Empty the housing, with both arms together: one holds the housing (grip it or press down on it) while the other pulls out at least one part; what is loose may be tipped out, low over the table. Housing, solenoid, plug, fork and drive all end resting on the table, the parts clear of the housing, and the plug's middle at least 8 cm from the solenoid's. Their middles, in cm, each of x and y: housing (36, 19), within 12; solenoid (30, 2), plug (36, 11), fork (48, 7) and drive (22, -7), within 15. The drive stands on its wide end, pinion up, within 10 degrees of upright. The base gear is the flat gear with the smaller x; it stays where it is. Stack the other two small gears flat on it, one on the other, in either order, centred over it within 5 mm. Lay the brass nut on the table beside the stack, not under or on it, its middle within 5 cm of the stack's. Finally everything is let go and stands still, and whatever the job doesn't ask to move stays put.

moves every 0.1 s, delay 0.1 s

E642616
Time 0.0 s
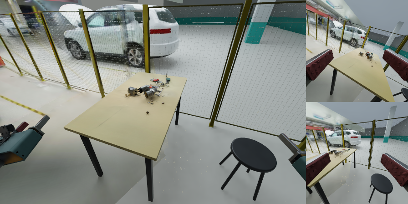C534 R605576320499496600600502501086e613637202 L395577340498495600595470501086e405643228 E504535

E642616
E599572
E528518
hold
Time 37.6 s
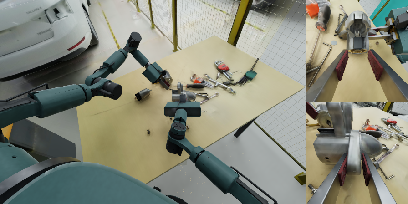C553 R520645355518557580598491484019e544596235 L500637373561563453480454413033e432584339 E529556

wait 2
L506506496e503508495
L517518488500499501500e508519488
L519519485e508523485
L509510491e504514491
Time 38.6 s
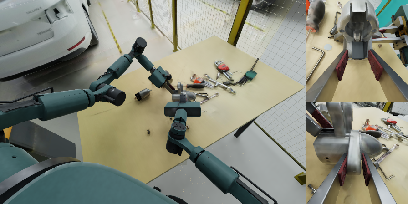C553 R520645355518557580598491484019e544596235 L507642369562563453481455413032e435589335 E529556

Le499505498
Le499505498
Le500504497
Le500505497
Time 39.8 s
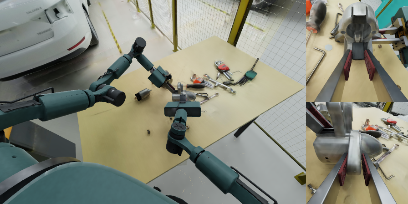C553 R520645355518557580598490484019e544596235 L507642369562563454482455413020e434590335 E529556

L488502501
L487503502
L486502502
L485502502
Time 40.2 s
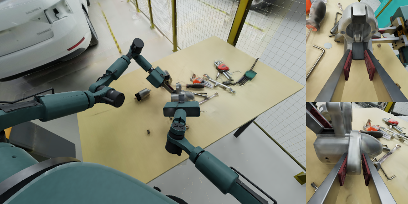C553 R518645355517557581599491486019e544596235 L505642369563562453481454413020e433591335 E529556

R502500500 L484503503
R503500500 L483503503
R504500500 L483503503
R503501500 L500500500500500500490 B500500500
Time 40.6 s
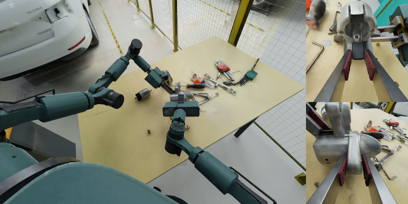C553 R517644355516556581599491487020e544596235 L502642369564561453480453414020e431593334 E529556

R503500500 L500500500500500500490
R506501500 L494502503
R502501499 L498501501
R503501499 L499501501
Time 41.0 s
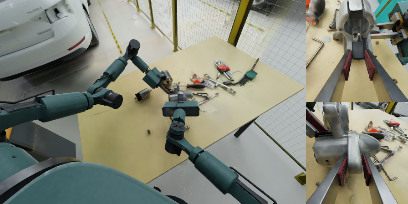C553 R517644356516556581599491487020e544596235 L500642369564561452481453414020e430593335 E529556

R502501500
R502501500 L499501501
hold
hold
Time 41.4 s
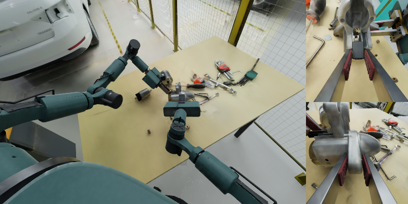C553 R519645355518556581598490485020e544596235 L499643369563562453481453414020e430593335 E529556

L498500500
L497500501
L496500501
L496499501500499501490
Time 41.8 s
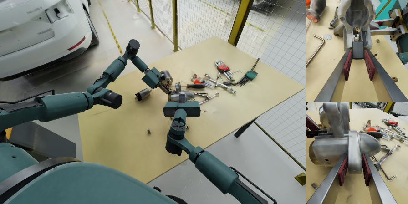C553 R519645355518556581598490485020e544596235 L499643369563562453481453414020e429594335 E529556

L497500500
L497500500
L497499500
L497499501500499500490
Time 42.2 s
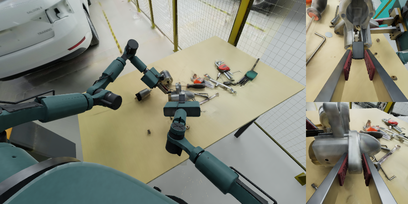C553 R519645355518556581598490485020e544596235 L497643370563562453482453413020e428595334 E529556

L496500501e492504500
L496500500e491503501
hold
hold
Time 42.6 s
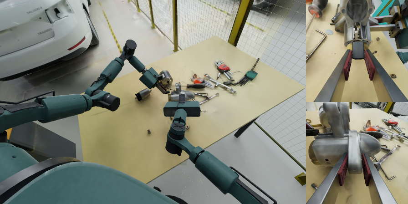C553 R519645355518556581598490485020e544596235 L495643370563563454483453413020e426596334 E529556

hold
hold
L498494500
L496489500
L496488500
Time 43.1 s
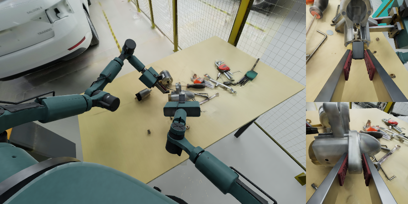C553 R519645355518556581598490485020e544596235 L495641370563563454483453413020e425596334 E529556

L496487500
L495487500
L495488500
L498493500
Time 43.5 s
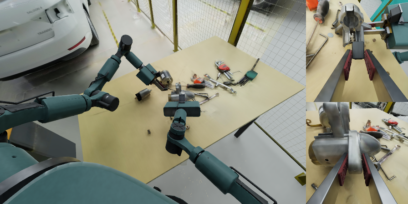C553 R519645355518556581598490485020e544596235 L493636370563563454483453413020e424596334 E529556

hold
hold
hold
L496501501501499500490e498502499
L486502504503499499490e492508496
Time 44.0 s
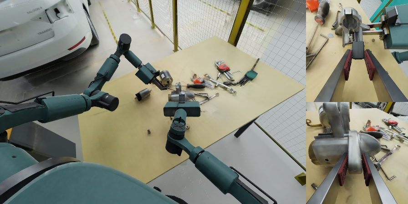C553 R519645355518556581598490485020e544596235 L492634370563563455483454413020e423597334 E529556

L472503508506499497490e485514492
L458504511510498497490e479520488
L445506510513497498490e474524483
L434507509515496500490e470525480
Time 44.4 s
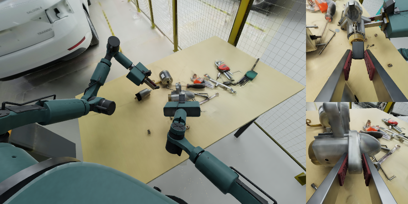C553 R519645355518556581598490485019e544596235 L478635374567565464484465408020e417603330 E529556

L428506506515496502490e469523478
L427504501515496505490e469520478
L431502498515496506490e471518478
L440501495513497507490e476514480
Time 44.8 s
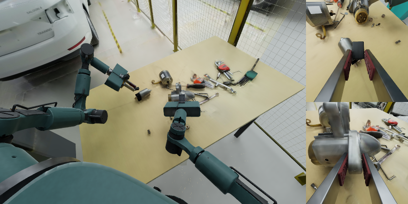C553 R519645355518556581598490485019e544596235 L448636376566573484490488401020e404612321 E529556

L453500495509497506490e482509485
L472500496506498504490e489505491
L490500498e496502496
L498500499
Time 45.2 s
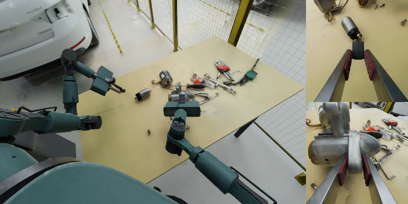C553 R519645355518556581598490485019e544596235 L431636375561579496494500400020e397616315 E529556

hold
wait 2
L501518501e499504494
L501555501e498513481
L499564498e497514478
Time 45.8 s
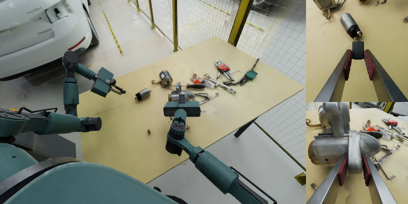C553 R519645355518556581598490485019e544596235 L431639375561580497494500400020e397617314 E529556

L498534497e498507489
L499506499
hold
hold
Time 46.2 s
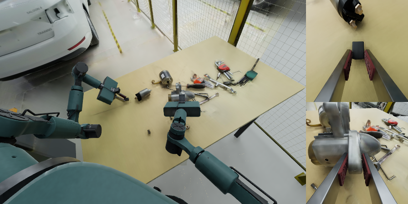C553 R519645355518556581598490485019e544596235 L431656374560580496494499400020e396621308 E529556

hold
R500494502502496494490 L500503500
R500488503504493489490 L500506500
R501491502503495492490 L500504500
R500494503504495491490 L500503500
R499494504506492487490 L500504500
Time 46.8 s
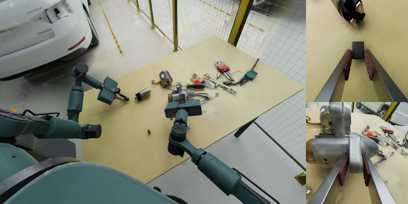C553 R520643356519551584597478491019e547598234 L431656374561579496494500400020e396621308 E529556

R497495503506491486490 L500503500500500500516
R496496502506491486490 L500501500500500500516
R494495502506491486490 L500500500500500500509
R494496502506492486490
